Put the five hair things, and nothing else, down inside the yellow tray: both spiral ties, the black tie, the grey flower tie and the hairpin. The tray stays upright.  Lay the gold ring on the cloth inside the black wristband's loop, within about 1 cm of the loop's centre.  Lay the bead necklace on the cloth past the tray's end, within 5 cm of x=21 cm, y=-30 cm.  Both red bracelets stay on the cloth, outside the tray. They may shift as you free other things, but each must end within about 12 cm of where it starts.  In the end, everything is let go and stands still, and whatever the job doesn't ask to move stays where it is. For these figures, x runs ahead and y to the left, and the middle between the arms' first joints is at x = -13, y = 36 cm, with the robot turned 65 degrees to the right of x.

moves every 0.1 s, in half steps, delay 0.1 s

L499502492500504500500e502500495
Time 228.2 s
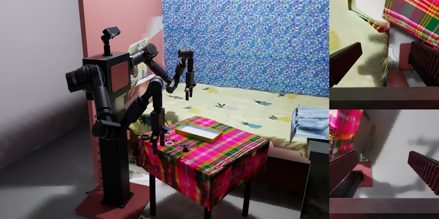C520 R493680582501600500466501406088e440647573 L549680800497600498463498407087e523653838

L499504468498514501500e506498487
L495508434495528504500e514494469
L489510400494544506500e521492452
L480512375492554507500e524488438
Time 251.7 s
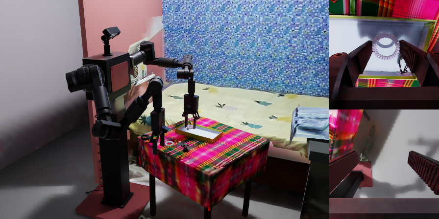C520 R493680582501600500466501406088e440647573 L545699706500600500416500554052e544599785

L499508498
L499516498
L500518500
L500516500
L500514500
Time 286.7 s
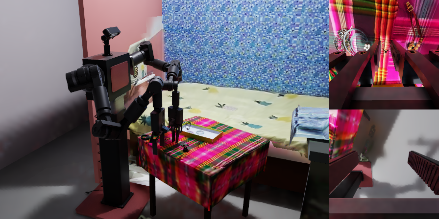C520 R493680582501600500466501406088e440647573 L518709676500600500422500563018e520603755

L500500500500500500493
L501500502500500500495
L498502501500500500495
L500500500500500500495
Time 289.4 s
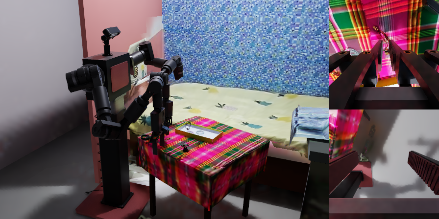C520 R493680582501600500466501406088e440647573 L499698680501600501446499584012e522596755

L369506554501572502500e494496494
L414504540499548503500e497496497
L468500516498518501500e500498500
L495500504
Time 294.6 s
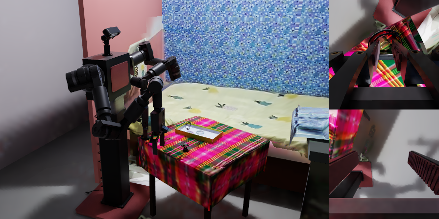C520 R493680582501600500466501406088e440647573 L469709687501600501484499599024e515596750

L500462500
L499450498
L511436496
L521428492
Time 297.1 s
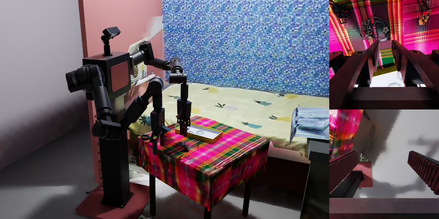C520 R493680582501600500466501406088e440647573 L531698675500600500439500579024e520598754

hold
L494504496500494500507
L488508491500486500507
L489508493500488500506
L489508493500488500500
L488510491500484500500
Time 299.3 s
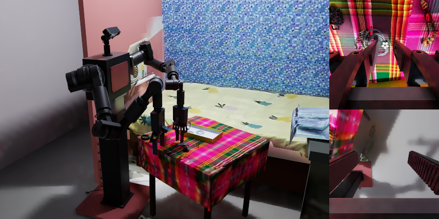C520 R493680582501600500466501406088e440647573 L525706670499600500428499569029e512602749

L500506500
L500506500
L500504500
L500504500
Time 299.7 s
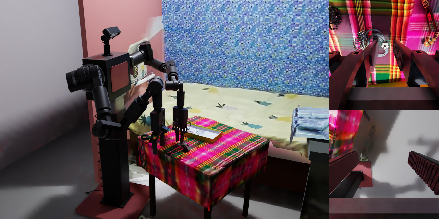C520 R493680582501600500466501406088e440647573 L525707671499600500428499569029e512603749

L499506498e494494494
L499506498e494492494
L502504499
L502504499
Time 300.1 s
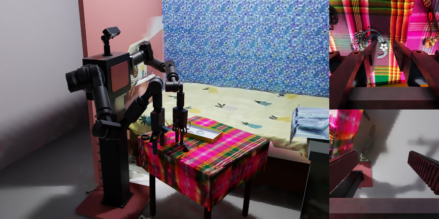C520 R493680582501600500466501406088e440647573 L525709671499600501428499569029e511602748

hold
hold
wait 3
L500500500500500500495
L500500500500500500495
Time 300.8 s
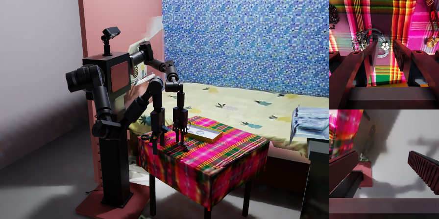C520 R493680582501600500466501406088e440647573 L525709671500600501428499569029e511603748

L500500500500500500494
L500500500500500500494
L500500500500500500494
L500500500500500500494
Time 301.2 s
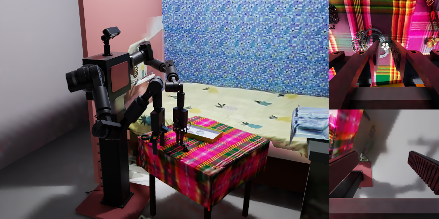C520 R493680582501600500466501406088e440647573 L525709671500600501428499569019e511603748

L500500500500500500494
L500500500500500500494
L500500500500500500495
L500500500500500500495
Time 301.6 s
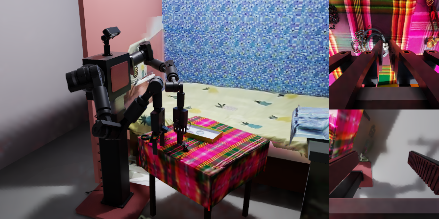C520 R493680582501600500466501406088e440647573 L525709671500600501428499569010e511603748

L500500500500500500495
L500500500500500500495
L500500500500500500495
L500500500500500500495
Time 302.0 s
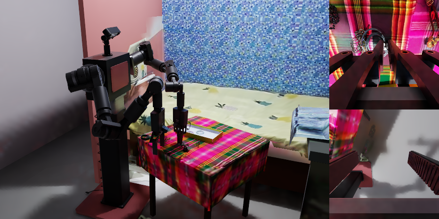C520 R493680582501600500466501406088e440647573 L525709671500600501428499569008e511602748

L500494500500500500507
L500486500
L500470500
L502458499
L508446505
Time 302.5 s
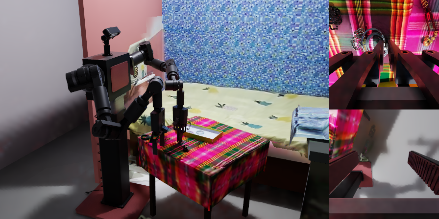C520 R493680582501600500466501406088e440647573 L525706671500600501428499570008e513600749

L516438514
L529432526
L538432535
L527458522
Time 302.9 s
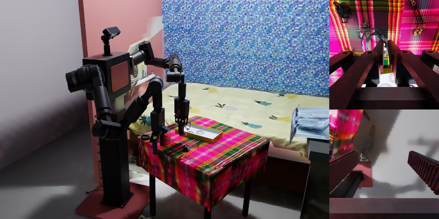C520 R493680582501600500466501406088e440647573 L528693675499600501428499570008e519592753

L511486507
hold
hold
hold
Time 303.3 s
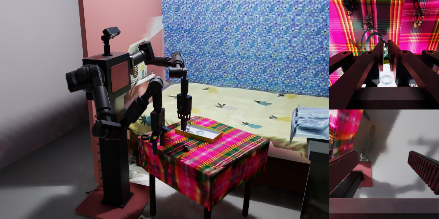C520 R493680582501600500466501406088e440647573 L532689676500600501428500570008e523589756

hold
L525502504e506506506
L592510518495500498500e529524528
L667524550492500496500e555544557
L707538591494498496500e562556571
L695546614499494496500e553552570
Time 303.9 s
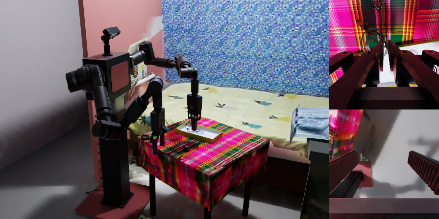C520 R493680582501600500466501406088e440647573 L554692683502600497430503572008e529594762

L630536593501494497500e532536548
L552518545e512516521
L509506512
hold
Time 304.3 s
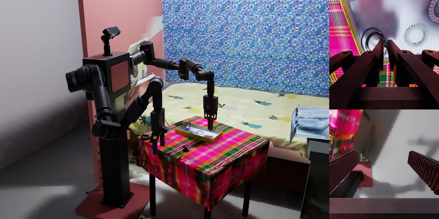C520 R493680582501600500466501406088e440647573 L578698698504600497428505569008e536601771

hold
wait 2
L502508499
L504516499
L504514501
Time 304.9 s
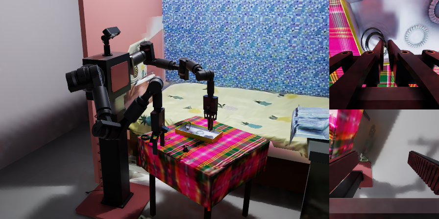C520 R493680582501600500466501406088e440647573 L578699697504600497428505569008e536601771

L500514500
L500514500
L499516503
L501514502
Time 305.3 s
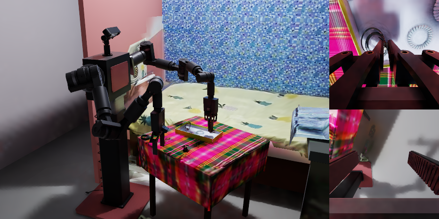C520 R493680582501600500466501406088e440647573 L578701697504600497428505569008e535603770

L500512500
L500510500
L500510500
L500508500
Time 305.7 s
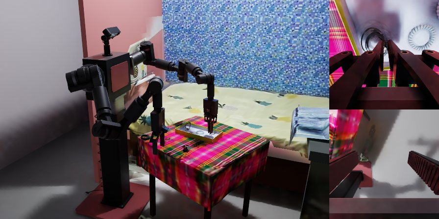C520 R493680582501600500466501406088e440647573 L578704697504600497428505569008e534604770

L498508501
L500508500
L501508502
L501506502
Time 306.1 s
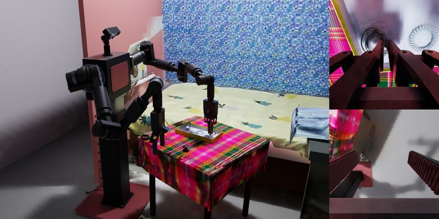C520 R493680582501600500466501406088e440647573 L578705697504600497428505569008e534605769

L500506500
L500506500
L498506501
L500506500
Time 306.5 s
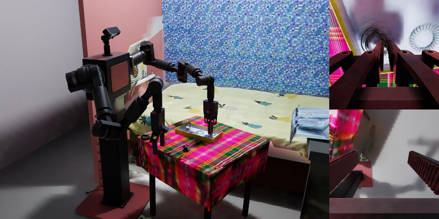C520 R493680582501600500466501406088e440647573 L578706697504600497428505569008e534606769

L500504500
L500504500
L501506502
L501506502
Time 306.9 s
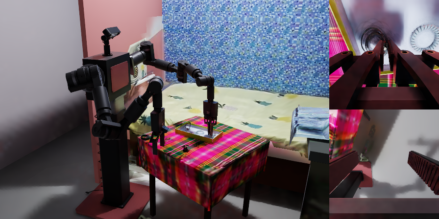C520 R493680582501600500466501406088e440647573 L578707697504600497428505569008e533606769

L500506500
L500504500
hold
hold
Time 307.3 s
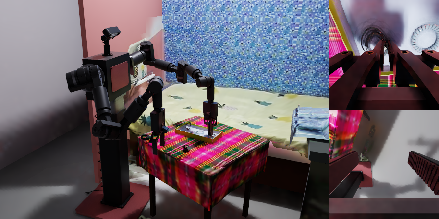C520 R493680582501600500466501406088e440647573 L578708697504600497428505569008e533607769

hold
hold
L500500500502500499518
L500500500502500499518
L498500501500500500514
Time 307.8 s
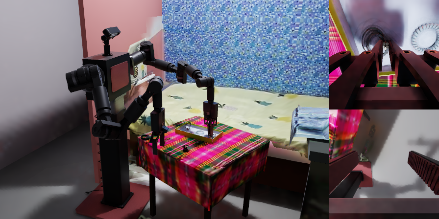C520 R493680582501600500466501406088e440647573 L578709697504600497428505569016e532607768

hold
hold
hold
hold
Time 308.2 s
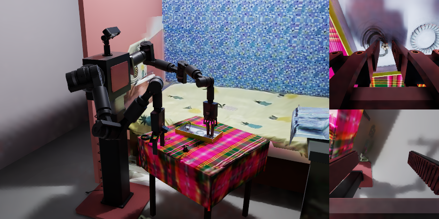C520 R493680582501600500466501406088e440647573 L578708698504600497428505570024e533607769

L500492500
L500482500
L499464498
L502450499
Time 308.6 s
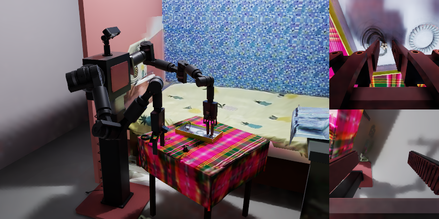C520 R493680582501600500466501406088e440647573 L577708698504600498428504570024e533606769

L502446499
L500452500
L502452499
L501452497
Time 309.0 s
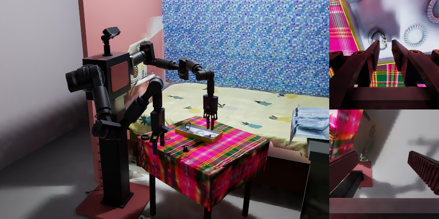C520 R493680582501600500466501406088e440647573 L577698698504600498428504570024e535601771

L501472497
L500492500
hold
hold
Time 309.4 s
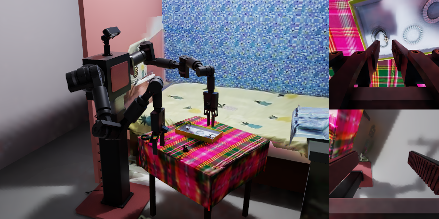C520 R493680582501600500466501406088e440647573 L578691697504600497429505570024e536598771

hold
L501498502e501500502
L503498508500494500500e505498509
L507496514498488501500e512496517
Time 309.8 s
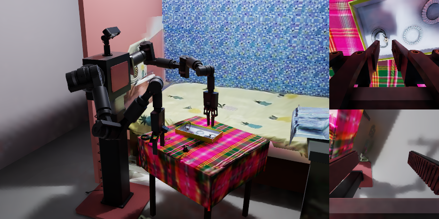C520 R493680582501600500466501406088e440647573 L577691697504600497428505570024e536598771

L511494524499484503500e518494527
L512492532499478503500e521492535
L514490538498472501500e528490547
L516490550498470501500e529488557
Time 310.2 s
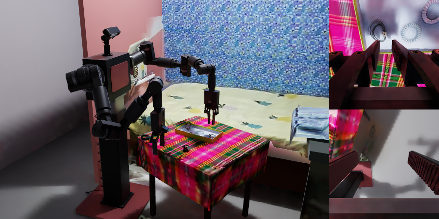C520 R493680582501600500466501406088e440647573 L579689703503600497418504557024e540596778

L514488557499468503500e529488562
L512486564499464503500e529486568
L507486567499462503500e527484573
L506488575501462502500e524484578
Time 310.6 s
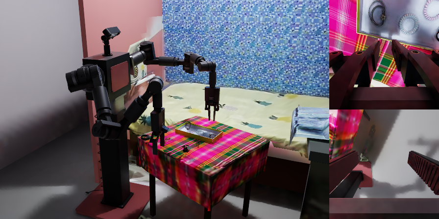C520 R493680582501600500466501406088e440647573 L582687713503600496407504537024e546594789

L501486580501460502500e521484582
L498486582501458502500e516484586
L493488586501458502500e513482589
L486488586501460502500e507482589
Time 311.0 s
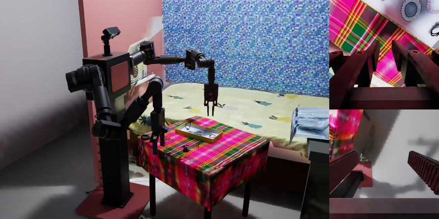C520 R493680582501600500466501406088e440647573 L581685730502600497400502502024e550590808

L482488585501460502500e502482587
L482488585501460502500e498484584
L476490579501464502500e494484579
L474492575503468501500e492484571
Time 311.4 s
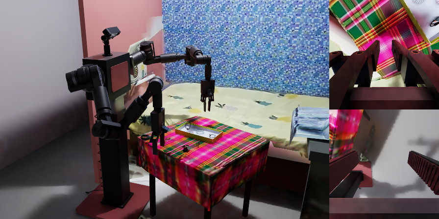C520 R493680582501600500466501406088e440647573 L577682748501600498404500471024e551587825

L477492570503468501500e490486565
L475494560503472501500e489488557
L477494553502478499500e489490551
L481496541500482500500e490492542
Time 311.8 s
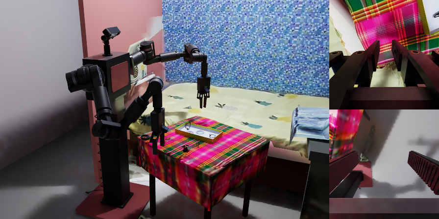C520 R493680582501600500466501406088e440647573 L572681759500600499413499451024e549584837

L486498531500488500500e491494529
L492498518500492500500e495496517
L496498508e498498505
hold
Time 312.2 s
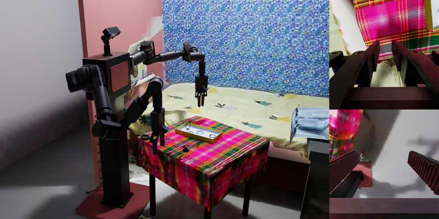C520 R493680582501600500466501406088e440647573 L569681766500600500418500443024e547583843

hold
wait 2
R508504510502498499500e505502507
R528518541507494502500e518506525
R555532582511486502500e536508551
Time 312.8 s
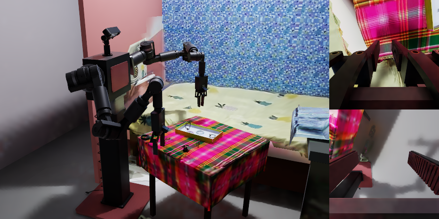C520 R495681584501600501467501406088e441648575 L569681767500600500418500442024e547583843

R574544622514478503500e551508575
R584550655512472504500e559504593
R584550680508466504500e564496607
R574546692503462503500e562486614
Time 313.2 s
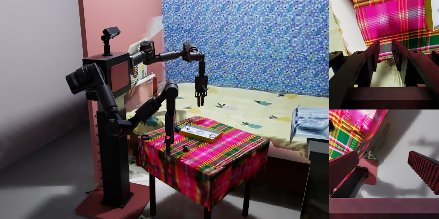C520 R510690610498600509483508402088e451648590 L569681767500600500418500442024e547583843

R562534688497460499500e556478614
R551526675492458496500e548472608
R538518646489462493500e536470593
R526510612489470493500e527474573
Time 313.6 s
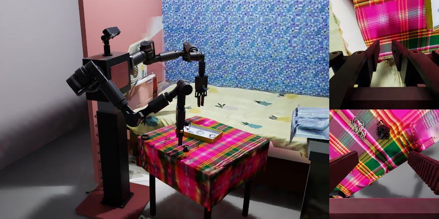C520 R523697646497600505512505401088e462645611 L569681767500600500418500442024e547583843

R513504565492482496500e514482546
R506500528497494497500e507492519
R503500508
hold
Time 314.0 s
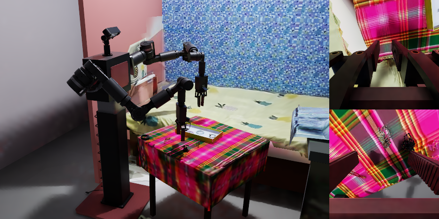C520 R525699659499600501523501403088e465641621 L569681767500600500418500442024e547583843

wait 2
R506504500500498500460
R513508502499498503460
R515508501499500503467
R518508502500500500487
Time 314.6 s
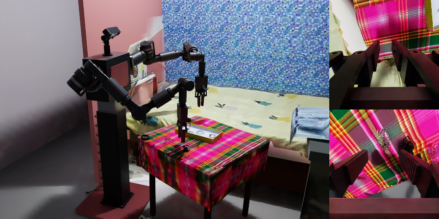C520 R527699658499600500523500403050e465640621 L569681767500600500418500442024e547583843

R518508502
R511506502
R509508501
R511510502
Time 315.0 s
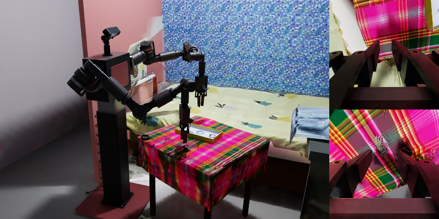C520 R530701658499600500523500403044e466639622 L569681767500600500418500442024e547583843

R513512502
R511510502
R507514502
R505516502
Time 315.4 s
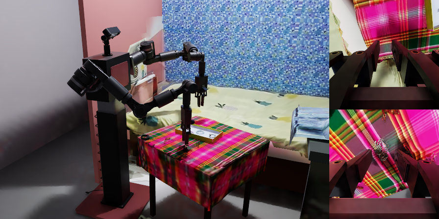C520 R533703658499600500523500403044e467638623 L569681767500600500418500442024e547583843

R504516501
R503516501
R500514500
R498514501
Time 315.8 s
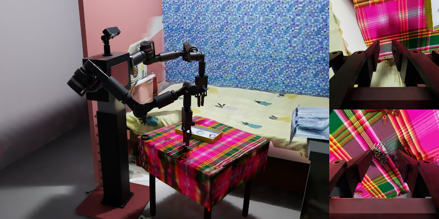C520 R534706659499600500523500403044e467638623 L569681767500600500418500442024e547583843

R500512500
R500512500
R500510500
R498510501
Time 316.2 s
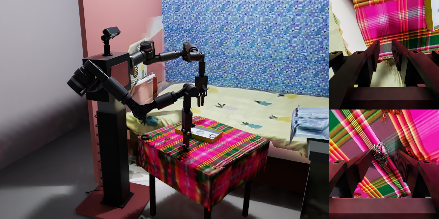C520 R534709659499600500523500403044e466639623 L569681767500600500418500442024e547583843

R498508501
R500508500
R500506500
R500506500
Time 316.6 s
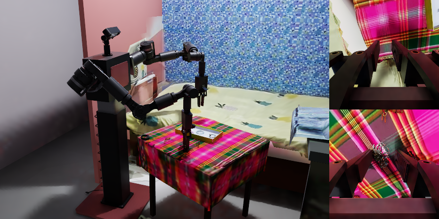C520 R534710659499600500523500403044e466640623 L569681767500600500418500442024e547583843

R500506500
R500506500
R500506500
R500506500
R500500500
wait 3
R500500500500500500495
R500498500500500500495
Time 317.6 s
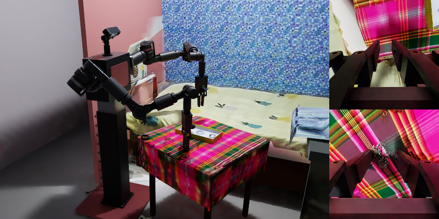C520 R534711659499600500523500403045e466640623 L569681767500600500418500442024e547583843

R500500500500500500495
R500500500500500500492
R498500501500500500495
R497502499500500500492
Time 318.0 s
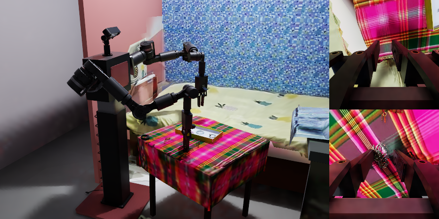C520 R534710659499600500523500403039e466640623 L569681767500600500418500442024e547583843

R498502501500498500492
R498498501500500500495
R498500501500498500492
R500500500500500500492
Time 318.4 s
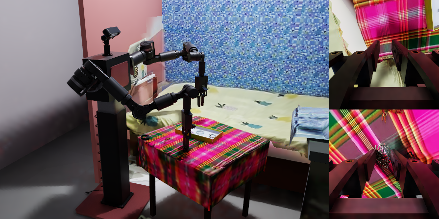C520 R534710659500600500523500403029e466640623 L569681767500600500418500442024e547583843

R500500500500500500495
R498500501500500500495
R500492500500500500506
R500486500
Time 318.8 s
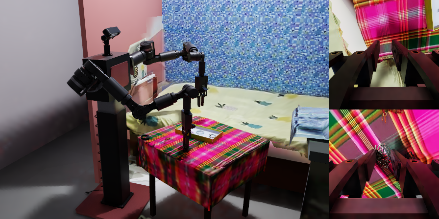C520 R534710659499600500523500403028e466640623 L569681767500600500418500442024e547583843

R498472501
R500458500
R507444508
R512438517
